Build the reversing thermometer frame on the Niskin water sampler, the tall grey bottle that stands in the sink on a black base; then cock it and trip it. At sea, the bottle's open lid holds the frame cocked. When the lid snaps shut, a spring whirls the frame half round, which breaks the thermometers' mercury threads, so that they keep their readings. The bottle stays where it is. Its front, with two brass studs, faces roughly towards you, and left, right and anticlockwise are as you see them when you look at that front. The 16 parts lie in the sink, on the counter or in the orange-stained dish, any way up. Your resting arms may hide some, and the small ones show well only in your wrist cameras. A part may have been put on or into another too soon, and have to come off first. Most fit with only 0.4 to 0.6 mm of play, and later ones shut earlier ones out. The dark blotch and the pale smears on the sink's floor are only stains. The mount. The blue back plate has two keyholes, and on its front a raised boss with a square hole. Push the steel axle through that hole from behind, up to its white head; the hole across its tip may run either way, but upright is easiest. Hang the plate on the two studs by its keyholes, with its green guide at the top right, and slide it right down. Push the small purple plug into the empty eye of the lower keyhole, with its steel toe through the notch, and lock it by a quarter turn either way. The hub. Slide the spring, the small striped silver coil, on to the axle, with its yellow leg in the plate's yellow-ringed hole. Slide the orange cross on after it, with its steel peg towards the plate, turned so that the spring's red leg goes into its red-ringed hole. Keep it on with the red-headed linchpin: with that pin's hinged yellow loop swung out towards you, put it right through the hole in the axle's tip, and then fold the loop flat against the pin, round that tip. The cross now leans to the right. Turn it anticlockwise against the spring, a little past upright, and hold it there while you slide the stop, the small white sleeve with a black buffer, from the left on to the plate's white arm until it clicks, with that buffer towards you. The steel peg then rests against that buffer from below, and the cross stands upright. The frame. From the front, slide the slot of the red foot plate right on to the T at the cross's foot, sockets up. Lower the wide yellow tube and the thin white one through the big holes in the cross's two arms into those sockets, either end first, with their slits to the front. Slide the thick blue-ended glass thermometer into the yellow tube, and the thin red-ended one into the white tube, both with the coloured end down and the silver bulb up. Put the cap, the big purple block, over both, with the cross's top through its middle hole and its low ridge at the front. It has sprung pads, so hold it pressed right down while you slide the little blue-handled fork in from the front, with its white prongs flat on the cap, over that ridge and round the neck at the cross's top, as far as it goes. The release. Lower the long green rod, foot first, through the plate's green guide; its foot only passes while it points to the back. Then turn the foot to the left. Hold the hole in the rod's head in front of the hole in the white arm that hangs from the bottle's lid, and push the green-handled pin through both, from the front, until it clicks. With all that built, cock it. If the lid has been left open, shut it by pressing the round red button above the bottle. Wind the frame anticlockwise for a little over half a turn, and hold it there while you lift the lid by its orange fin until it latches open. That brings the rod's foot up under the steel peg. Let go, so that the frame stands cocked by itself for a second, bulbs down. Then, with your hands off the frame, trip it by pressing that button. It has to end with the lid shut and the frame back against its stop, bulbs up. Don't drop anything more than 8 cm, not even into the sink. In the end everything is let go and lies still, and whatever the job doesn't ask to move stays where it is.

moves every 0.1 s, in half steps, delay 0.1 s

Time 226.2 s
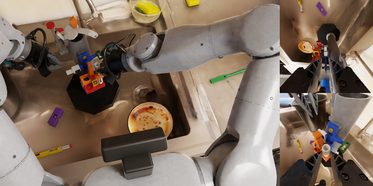C564 R464711375430568521528499596018e567618340 L438699373543587522454500589018e433597299

R502508502
R500508502
R500510500
R500514500
R502510502
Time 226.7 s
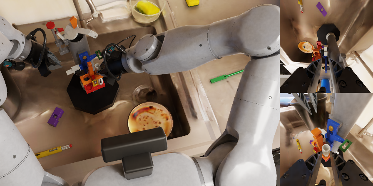C564 R464713375430568521528499596018e566619341 L438699373543587522454500589018e433597299

R502506502
R500500500
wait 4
R500500500500500500514
R500500500500500500509
R519484494500500500506
R535466487
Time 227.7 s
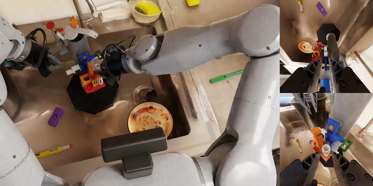C564 R465712374430569521528499596026e568618339 L438699373543587522454500589018e433597299

R541442489
R537428491
R518416498
R506412503
R498442502
